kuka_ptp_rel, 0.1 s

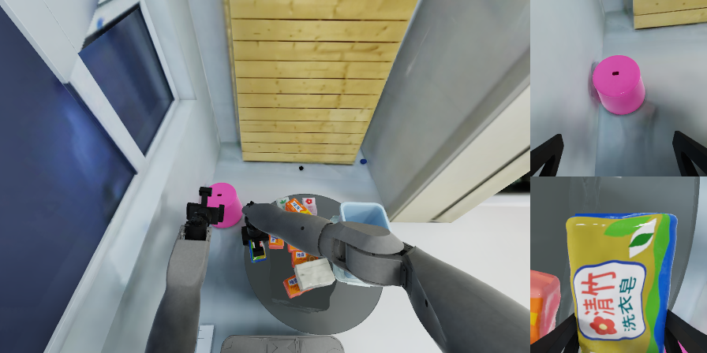R joints -48 -1 94 43 52 45 52, 508 110 32, -14 -2 -99, -19 98 0, 62. L joints -6 8 1 -97 -1 39 1, 590 297 202, 78 9 -62, -1 -99 -15, 89. Torso joints -429. Base. Camera 157 60 943, 62 1 -78, 1 -100 -1

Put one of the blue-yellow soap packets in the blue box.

R: PTP_REL {A1 -0.48, A2 -1.49, A3 -0.89, A4 3.46, A5 -1.79, A6 -0.56, A7 2.96}
R: GRIP(42.7)
